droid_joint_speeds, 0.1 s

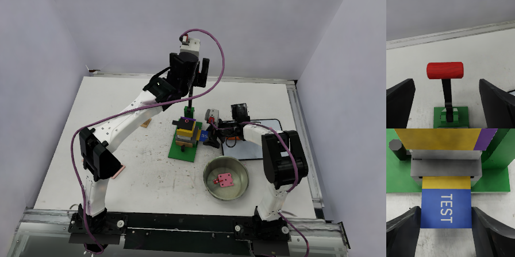R joints 12 106 59 -6 -53 -48, 366 -99 60, 17 86 -48, 98 -18 2, 56. L joints -43 119 124 -28 -31 -10, 484 -26 327, 94 -16 -31, -18 -98 -3, 76. Camera -152 -48 935, 54 1 -84, 3 -100 1

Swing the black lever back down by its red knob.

[0.00, 0.00, 0.00, 0.01, 0.00, 0.00, 0.84, 0.00, 0.00, 0.00, 0.00, 0.00, 0.00, 0.16]
